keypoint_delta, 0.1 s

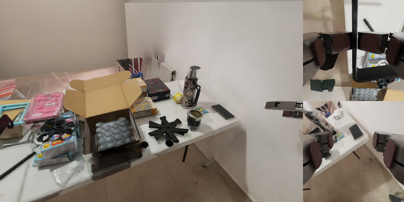R 633 419 573, -22 56 80, 91 41 -4, 101. L -625 408 250, 0 100 0, -37 0 93, 4. Base. Camera 1364, 1 55 83, 100 -2 0

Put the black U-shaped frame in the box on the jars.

R500500500500500500500500500 L506495506505500497499500505 B500500500
